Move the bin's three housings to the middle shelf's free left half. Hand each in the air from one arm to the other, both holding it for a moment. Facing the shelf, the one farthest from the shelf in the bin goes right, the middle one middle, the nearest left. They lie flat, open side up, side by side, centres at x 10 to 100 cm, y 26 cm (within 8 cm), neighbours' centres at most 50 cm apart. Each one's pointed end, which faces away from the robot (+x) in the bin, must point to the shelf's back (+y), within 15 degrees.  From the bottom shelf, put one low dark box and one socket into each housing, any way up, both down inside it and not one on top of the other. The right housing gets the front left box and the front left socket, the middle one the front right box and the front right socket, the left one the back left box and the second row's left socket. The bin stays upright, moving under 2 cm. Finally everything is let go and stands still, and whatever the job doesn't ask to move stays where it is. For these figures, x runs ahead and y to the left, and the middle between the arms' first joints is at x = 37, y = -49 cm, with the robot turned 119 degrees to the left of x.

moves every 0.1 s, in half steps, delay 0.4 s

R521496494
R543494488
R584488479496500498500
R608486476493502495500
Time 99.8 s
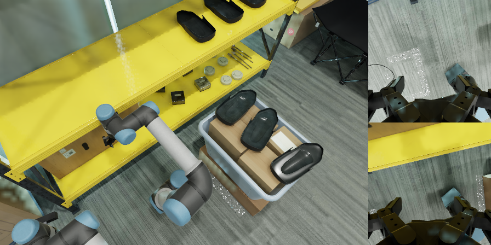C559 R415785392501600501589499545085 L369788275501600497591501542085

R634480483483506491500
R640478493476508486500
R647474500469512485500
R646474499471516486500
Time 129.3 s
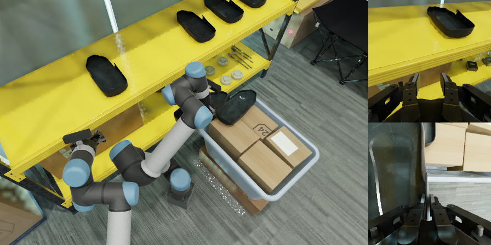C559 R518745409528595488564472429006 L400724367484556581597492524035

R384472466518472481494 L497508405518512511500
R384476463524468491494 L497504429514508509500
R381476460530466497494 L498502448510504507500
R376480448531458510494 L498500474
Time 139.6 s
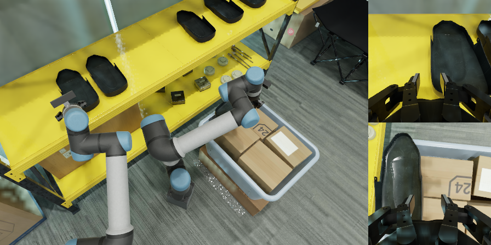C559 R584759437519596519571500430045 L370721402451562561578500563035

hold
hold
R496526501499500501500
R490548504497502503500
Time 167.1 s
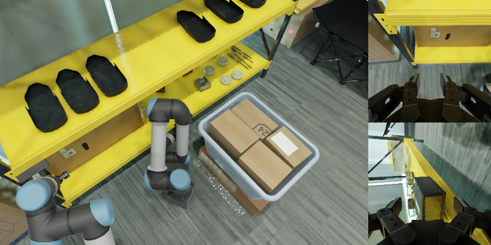C559 R495867472549531582484595474085 L375725321468587538577500563035

R507500510499500501483
R501490501500500500468
R501486501500500500482
R500482500500500500468
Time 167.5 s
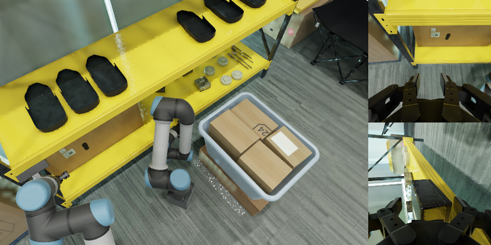C559 R500870481549531582484595474083 L375725321468587538577500563035

R500480500500500500482
R501484499501500499460
R501488499500500500460
R501470499500500500460
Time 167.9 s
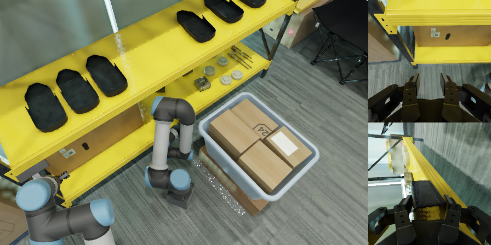C559 R500869481549532581484595473049 L375725321468587538577500563035

R499450499500500500460
R501410499
R501386499499500501490
R506358497494500503490
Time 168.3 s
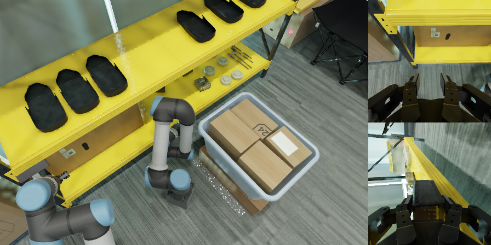C559 R500866481549531581484595473046 L375725321468587538577500563035

R506352495490498501490
R508348488490494501490
R505350482492488500490
R504350475492484500490
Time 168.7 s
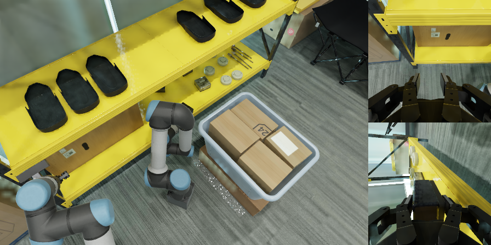C559 R500848481548533581483594471046 L375725321468587538577500563035

R501350472489480497490
R501350466486478494490
R501350466483476491490
R503354462478476488490
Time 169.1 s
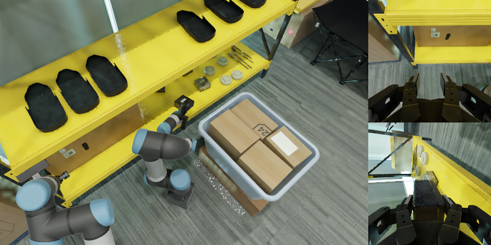C559 R501825479544539581485592464046 L375725321468587538577500563035

R503356459475474485490
R503362453468472483490
R503364451464472482490
R501366448460470480490
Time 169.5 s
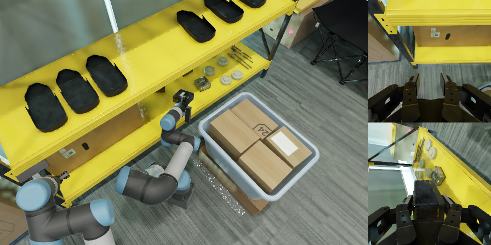C559 R501796472533547582495587451046 L375725321468587538577500563035

R499366446458468481490
R494366443457462486490
R492364442457462488490
R484362447462460494490
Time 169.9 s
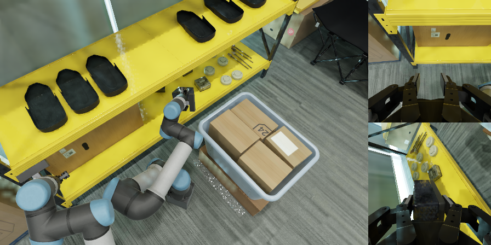C559 R502775465526560576512576436046 L375725321468587538577500563035

R479362451466460499490
R463364463476462509490
R453364473484466515490
R427376497499476528490
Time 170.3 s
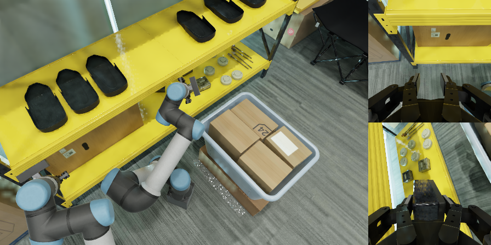C559 R500748453514579559537551422046 L375725321468587538577500563035

R410386512510482537490
R386412530517488545490
R377426535521490546490
R363448537515490543490
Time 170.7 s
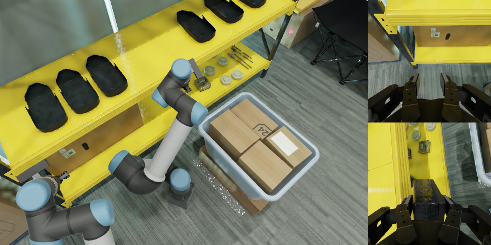C559 R492724448495586551549546426046 L375725321468587538577500563035

R361454533513486537490
R355468528507480529490
R355474525508478523490
R353482524505478517490
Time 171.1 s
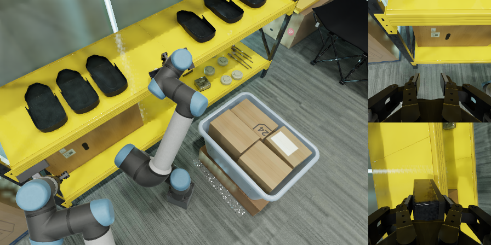C559 R470710454468574559538567436047 L375725321468587538577500563035

R352486523507480513490
R358492523507484507490
R359494521510488505490
R379494519508492503490
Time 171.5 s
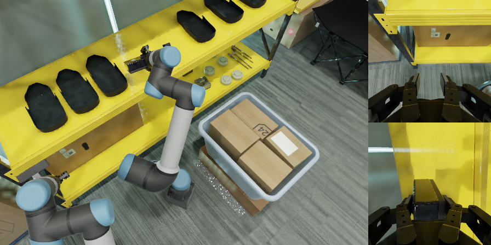C559 R444704458450565557534575444047 L375725321468587538577500563035

R396496517510496505490
R429498514506498503490
R446498509506498503490
R473500506
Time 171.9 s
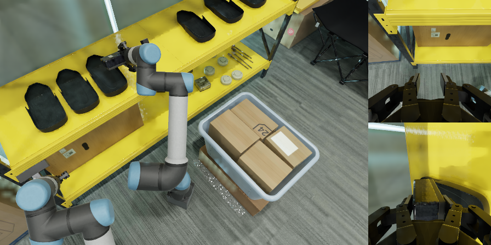C559 R418703462442560556536580452047 L375725321468587538577500563035

R487500501
hold
hold
hold
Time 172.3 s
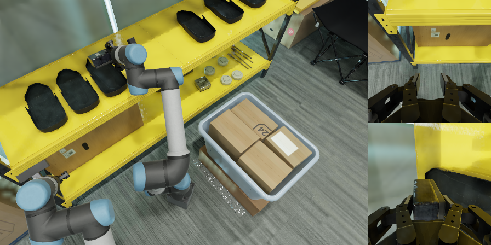C559 R408702464440557557535582455047 L375725321468587538577500563035

R491512514
R481522526
R466542545
R458552555
R460556556
R466550548500498500490
